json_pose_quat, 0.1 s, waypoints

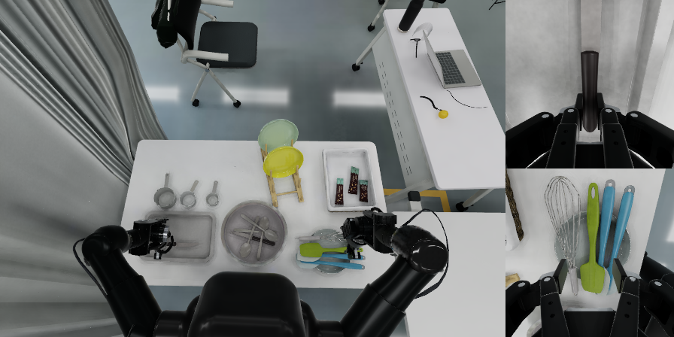R 289 -341 158, 0 0 -100, -100 -4 0, 59. L 283 380 33, 7 17 -98, -100 -1 -7, 17. Camera 75 -9 1268, 41 2 -91, 4 -100 -1
{"right": {"position": [0.289, -0.341, 0.158], "rotation": [0.001, 0.722, -0.692, 0.000], "gripper": 0.059}, "left": {"position": [0.283, 0.380, 0.033], "rotation": [0.084, -0.710, 0.699, 0.035], "gripper": 0.017}}

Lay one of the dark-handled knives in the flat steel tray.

{"right": {"rotation": [0.002, 0.723, -0.690, 0.002], "gripper": 0.060}, "left": {"position": [0.281, 0.381, 0.020], "rotation": [0.084, -0.709, 0.699, 0.037], "gripper": 0.029}}
